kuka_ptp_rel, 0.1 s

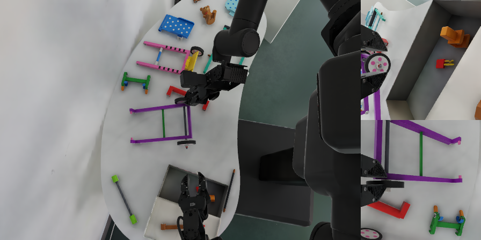R joints 92 -121 -59 -135 -115 9 -59, 362 -134 107, 45 13 -88, 30 -95 1, 13. L joints 73 100 38 -130 -118 -16 17, 284 147 112, 12 -69 -71, 91 36 -20, 37. Camera 329 160 963, 5 -23 -97, -98 -21 0

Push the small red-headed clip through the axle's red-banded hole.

R: PTP_REL {A1 0.67, A2 -0.08, A3 0.32, A4 0.19, A5 0.65, A6 -0.38, A7 0.14}
R: GRIP(0.0)
L: PTP_REL {A1 -0.67, A2 -1.79, A3 -0.33, A4 -1.68, A5 -1.28, A6 -1.83, A7 -0.75}
L: GRIP(35.3)
